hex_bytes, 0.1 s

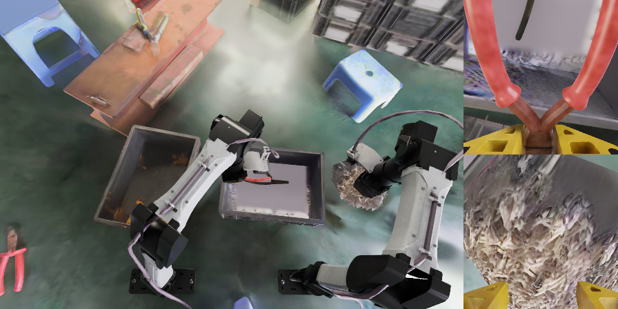R 392 670 204, 4 99 12, 76 -11 65, 43. L 15 700 235, 4 100 -2, 11 -2 -99, 17. Camera 877, 1 92 39, 100 -1 0

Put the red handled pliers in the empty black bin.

800800800800800800FFF75B7C17F37FC7EB7EDFFF
